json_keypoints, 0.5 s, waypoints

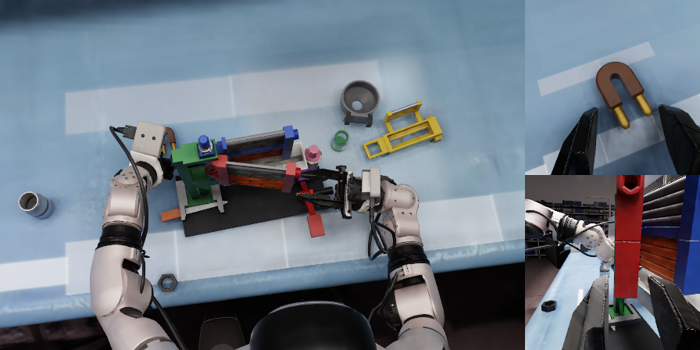R 292 -52 148, 18 94 29, 98 -19 0, 28. L 423 192 12, 62 -24 -74, -32 -95 4, 46. Camera 86 37 952, 28 -3 -96, -10 -100 0
{"right": {"points": [270.8, -164.2, 112.6, 268.7, -47.0, 147.9, 316.2, -56.1, 148.1]}, "left": {"points": [347.7, 221.5, 101.1, 411.9, 160.9, 13.5, 433.2, 223.4, 10.8]}}

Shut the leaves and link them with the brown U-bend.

{"right": {"points": [270.9, -164.1, 112.6, 268.8, -47.0, 147.9, 316.1, -56.1, 148.1]}, "left": {"points": [347.5, 221.4, 101.0, 419.4, 182.6, 12.5, 425.9, 201.6, 11.7]}}
